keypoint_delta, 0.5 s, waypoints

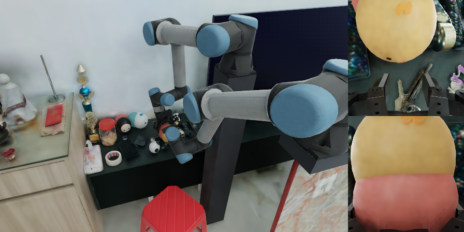R -58 1015 1228, 24 95 -20, -83 9 -56, 85. L 9 1004 1097, 6 78 62, 90 -31 29, 38. Camera 1212, 0 59 81, 100 0 0

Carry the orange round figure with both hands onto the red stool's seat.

R498497501504500503497501498 L498506502500499500500499500
